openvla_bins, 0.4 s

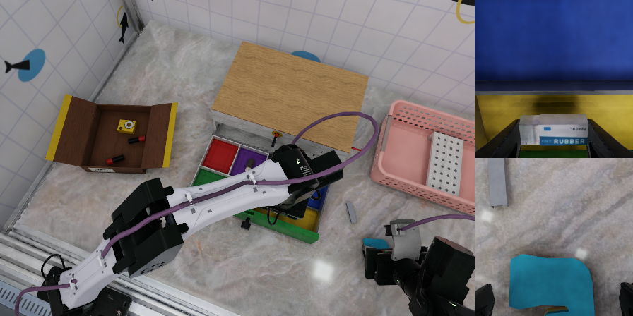R 331 210 693, 0 -16 99, 100 -3 0, 80. L 101 112 725, 3 35 94, 94 31 -15, 42. Camera 753, 0 -38 -92

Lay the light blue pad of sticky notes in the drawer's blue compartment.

129 128 127 129 127 128 222 126 131 135 126 125 129 87
